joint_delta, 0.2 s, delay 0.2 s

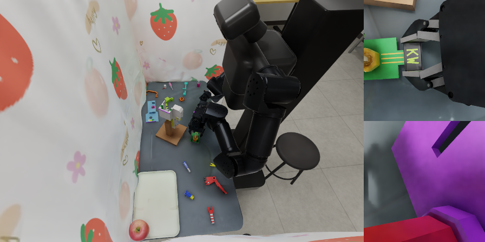R joints 32 -18 34 -115 -150 -27 -35, 169 19 21, 24 65 -72, -94 35 0, 38. L joints -12 35 -79 -124 -74 56 -92, 190 78 74, 0 -1 -100, -91 42 0, 42. Camera 323 575 956, -5 -56 -83, -100 10 0

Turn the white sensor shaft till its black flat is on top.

R500500500500500500500462 L418565463482600247554499
